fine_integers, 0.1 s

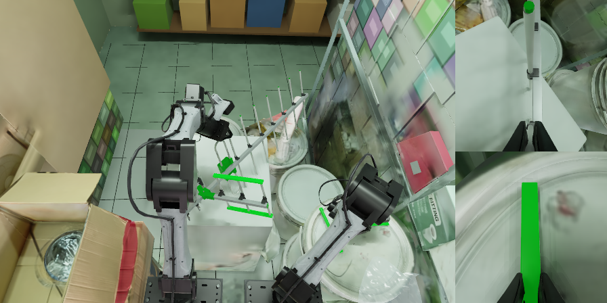R 254 -471 870, 3 -73 -69, -100 -6 2, 12. L 476 28 1081, 27 -62 -74, -57 -72 40, 7. Camera -85 24 1839, 54 0 -84, 3 -100 1
25387,-47125,87004,18058,-16765,7550,1228,47558,2772,108071,24113,-6513,6117,676

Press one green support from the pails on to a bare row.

25401,-47136,87034,18054,-16765,7559,0,47599,2705,108129,24103,-6518,6150,4586
